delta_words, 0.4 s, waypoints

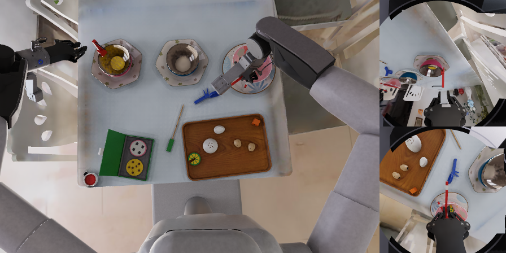R 177 889 309, -1 100 0, -59 -1 81, 6. L -355 836 390, 44 71 55, -80 3 60, 20. Camera 1012, 0 99 15, 100 0 0

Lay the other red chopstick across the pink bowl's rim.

R right 23 down 6 away 53 ccw 25 close 6 L right 0 open 1
